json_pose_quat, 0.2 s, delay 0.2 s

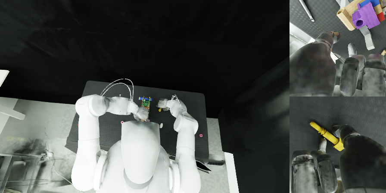R 533 -149 12, 15 -8 -99, -50 -86 -1, 24, tips -42 -80 196, -38 -109 194, -21 -77 97, -3 -80 91, 17 -87 79. L 354 4 157, -1 -5 -100, 9 -99 5, 27, tips -44 83 194, -42 116 194, -20 80 100, 0 82 92, 19 85 84. Camera 52 -12 1242, 43 2 -90, 10 -99 2
{"right": {"position": [0.533, -0.149, 0.012], "rotation": [0.018, 0.962, -0.260, 0.081], "gripper": 0.024, "thumb": [-0.042, -0.080, 0.196], "index": [-0.038, -0.109, 0.194], "middle": [-0.021, -0.077, 0.097], "ring": [-0.003, -0.080, 0.091], "little": [0.017, -0.087, 0.079]}, "left": {"position": [0.354, 0.004, 0.157], "rotation": [0.024, 0.999, 0.047, -0.008], "gripper": 0.027, "thumb": [-0.044, 0.083, 0.194], "index": [-0.042, 0.116, 0.194], "middle": [-0.020, 0.080, 0.100], "ring": [0.000, 0.082, 0.092], "little": [0.019, 0.085, 0.084]}}

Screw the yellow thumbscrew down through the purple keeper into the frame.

{"right": {"position": [0.532, -0.148, 0.009], "rotation": [0.018, 0.961, -0.264, 0.081], "gripper": 0.015, "thumb": [-0.040, -0.084, 0.193], "index": [-0.037, -0.105, 0.192]}, "left": {"rotation": [0.023, 0.999, 0.046, -0.007], "gripper": 0.029, "index": [-0.042, 0.115, 0.194]}}
